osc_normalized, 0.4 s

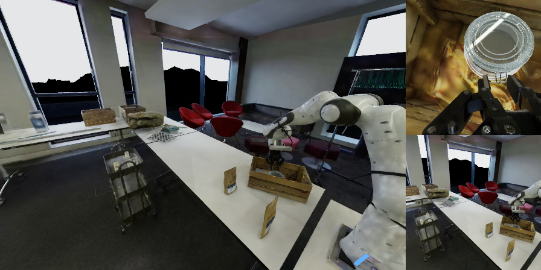R 473 -187 106, -33 30 -89, 74 67 -4, 32. Camera 140 743 703, 73 -58 -37, -62 -79 1

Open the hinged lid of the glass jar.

[-0.003, 0.000, -0.003, 0.009, 0.006, -0.001, 0.27]
